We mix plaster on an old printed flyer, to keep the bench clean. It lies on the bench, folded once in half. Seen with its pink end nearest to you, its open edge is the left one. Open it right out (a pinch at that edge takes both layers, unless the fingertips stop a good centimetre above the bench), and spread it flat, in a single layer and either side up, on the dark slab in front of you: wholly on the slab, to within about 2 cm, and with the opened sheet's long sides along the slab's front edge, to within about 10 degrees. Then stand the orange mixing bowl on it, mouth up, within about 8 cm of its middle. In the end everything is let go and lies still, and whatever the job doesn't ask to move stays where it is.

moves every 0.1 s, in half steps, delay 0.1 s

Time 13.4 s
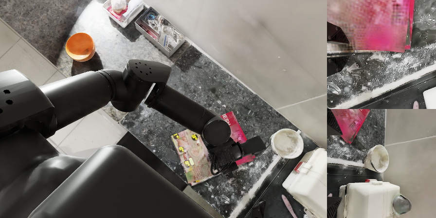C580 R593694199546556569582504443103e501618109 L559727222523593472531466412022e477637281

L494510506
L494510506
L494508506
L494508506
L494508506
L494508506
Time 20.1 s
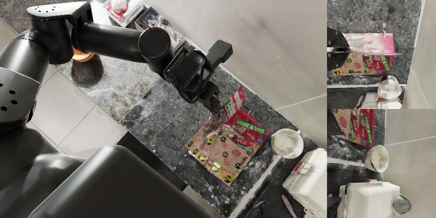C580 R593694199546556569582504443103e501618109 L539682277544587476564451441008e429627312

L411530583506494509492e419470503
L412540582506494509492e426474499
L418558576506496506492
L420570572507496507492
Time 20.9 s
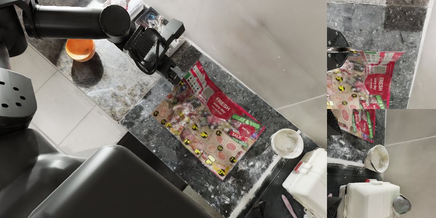C580 R593694199546556569582504443103e501618109 L509704306538591485570461440008e407619313

L464600521503498509493
L479590507
L492562500500500503493e514534483
L494540497e512526486
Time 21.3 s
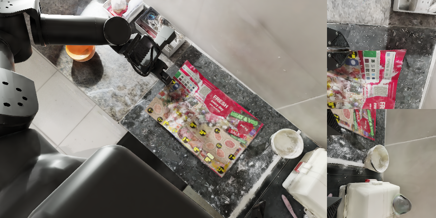C580 R593694199546556569582504443103e501618109 L503722311534593487572465440008e408623311

L501518496
L500508497
hold
hold
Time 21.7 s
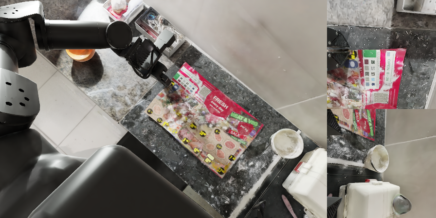C580 R593694199546556569582504443103e501618109 L503726311534593487572466440008e409625309

hold
hold
L500500500501500501517
L500500500501500501517
L500498497500500500514
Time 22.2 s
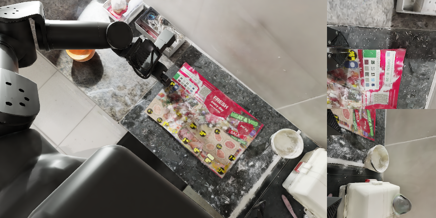C580 R593694199546556569582504443103e501618109 L502726311534593488572466440013e409625309

L499498499500500500506
L497468500500500500505
L496438501
L473410521503500500507
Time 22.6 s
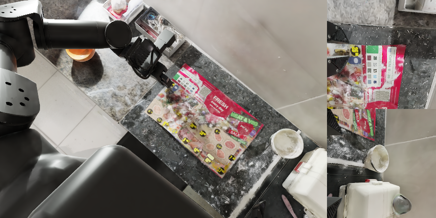C580 R593694199546556569582504443103e501618109 L502722310533593487573466440024e407623310

L450398535506500500505
L411428555513498502506
L387464562514498503500
L366488563514498506506
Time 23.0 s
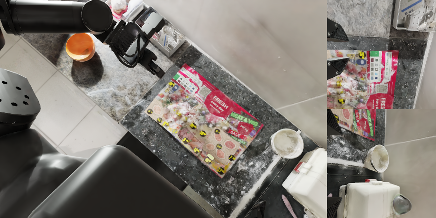C580 R593694199546556569582504443103e501618109 L491706316534593491572468439031e396609311

L367488564514496506500
L365488561513496507505
L365490559513498507500
L363492557513498507505
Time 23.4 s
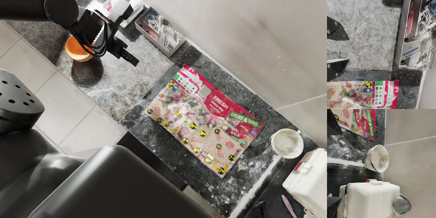C580 R593694199546556569582504443103e501618109 L466703329533594500574474438036e384589308

L365490556511498506500
L365490556511496506506e497410486
L363490560513496507500e504422487
L361494554511498509505
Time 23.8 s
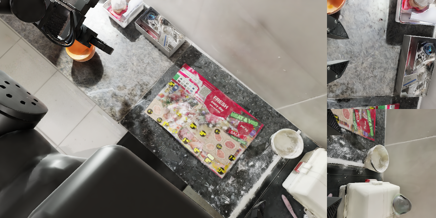C580 R593694199546556569582504443103e501618109 L442701341532594509575480437041e381572305

L363492554513496507500
L366490557513496507505
L368490556511496506500
L389510549510498504500
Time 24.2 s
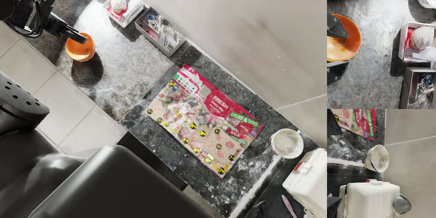C580 R593694199546556569582504443103e501618109 L416699353530594517577487437046e381564302

L406532538508498506500
L452544516
L484542501
L501524499
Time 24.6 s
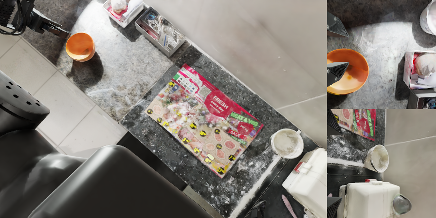C580 R593694199546556569582504443103e501618109 L401704359527594522577492437048e380568303

L500508500
hold
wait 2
L499512501
L499526501
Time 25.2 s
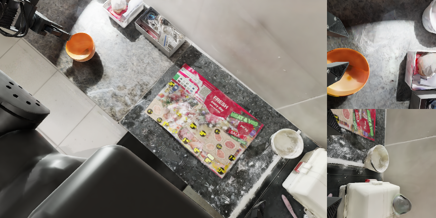C580 R593694199546556569582504443103e501618109 L401706359527594522577492437048e380571303

L501544499499500499494
L501554499500500497494
L504544499500500497493
L501532496
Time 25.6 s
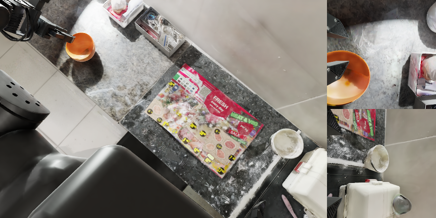C580 R593694199546556569582504443103e501618109 L401714360528593522577492437043e380577305

L500516500500500500460
L501506499499500499460
L500500500500500500469
L500500500500500500488
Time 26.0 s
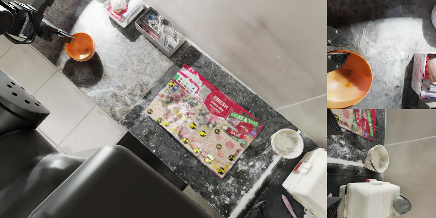C580 R593694199546556569582504443103e501618109 L401717359528593522577491437009e380581305

L500500500500500500494
L500500500500500500494
L500500500500500500494
L509480494
L517460489
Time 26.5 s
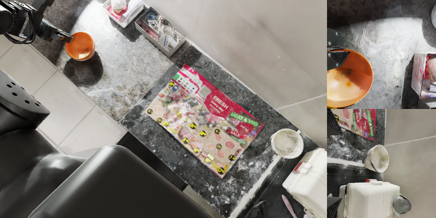C580 R593694199546556569582504443103e501618109 L402717359528593522577491437006e380580305

L517452492
L518456496
L513474502
L507488504
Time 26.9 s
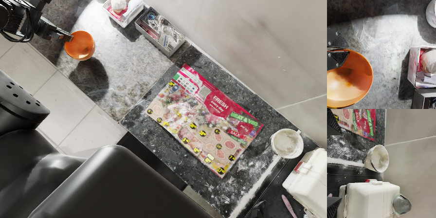C580 R593694199546556569582504443103e501618109 L404710357528594521577492437006e380573304

L503496503
L504496501
L504496501
L503498503
hold
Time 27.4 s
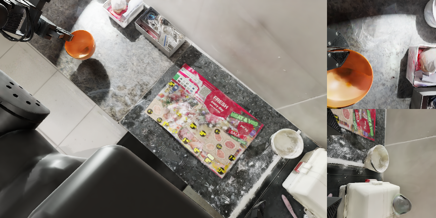C580 R593694199546556569582504443103e501618109 L405709357528594522577491437006e380571304

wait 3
L524488488
L547478474
L581472457
L600474445
L614484437
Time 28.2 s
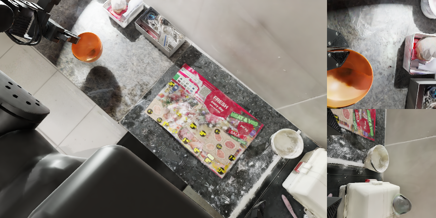C580 R593694199546556569582504443103e501618109 L416705351527594522578492438006e380568303

L614494434
L617500431497504497494
L618502433497506497494
L620500434
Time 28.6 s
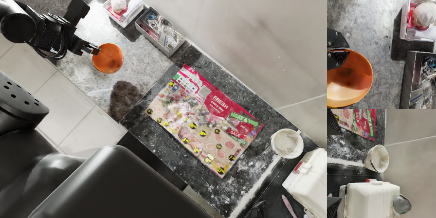C580 R593694199546556569582504443103e501618109 L437704338527594522577493437006e380570304

L621500433
L621500430
L623500431499504496494
L624500430499506496494
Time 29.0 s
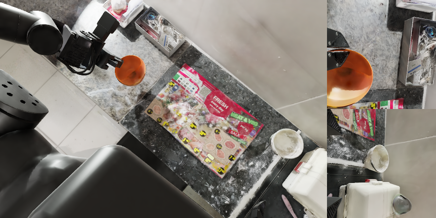C580 R593694199546556569582504443103e501618109 L459705326526594522577493436006e382583306

L624500430497504494494
L624498430497502494494
L624498430
L626498431499504496494
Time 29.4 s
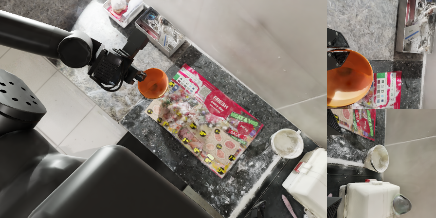C580 R593694199546556569582504443103e501618109 L481705313527594522576493435006e389605308

L626498431499504496494e580628479
L623498428496504496494e590620472
L624500427496502496494
L621500430
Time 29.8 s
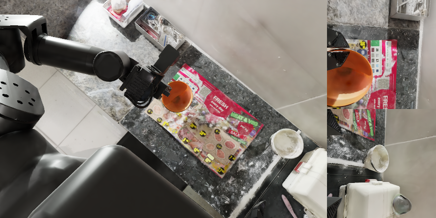C580 R593694199546556569582504443103e501618109 L504706300527594521575493434006e404628304

L621498427
L607512435499504496494
L594526442
L551544467
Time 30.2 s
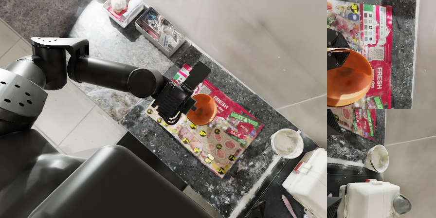C580 R593694199546556569582504443103e501618109 L525708288529594520574492433006e424642298

L520552483
L499540499
L496522493
L500508494
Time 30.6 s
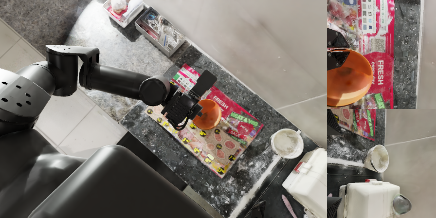C580 R593694199546556569582504443103e501618109 L530715286530593520573491433006e429645295

L499504496
L499502496
L499502496
L499502496
L499502496
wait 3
L500502497500502503530
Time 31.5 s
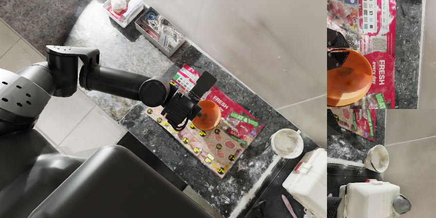C580 R593694199546556569582504443103e501618109 L530716285529594520573491433006e429645295

L499504496500504503530
L500502497500502500530
L500500500500500500515
L499470501501500501509
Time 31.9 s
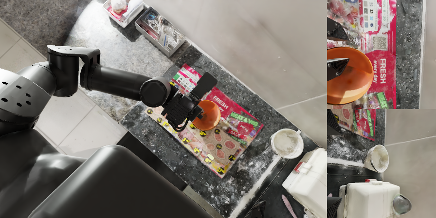C580 R593694199546556569582504443103e501618109 L530716285529594519572491432035e429645295

L497442500
L476422524
L445420547
L413444571
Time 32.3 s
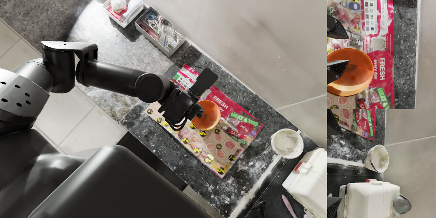C580 R593694199546556569582504443103e501618109 L526705286529594518572491431042e426642298

L395468579
L408486564
L434490547
L467496521
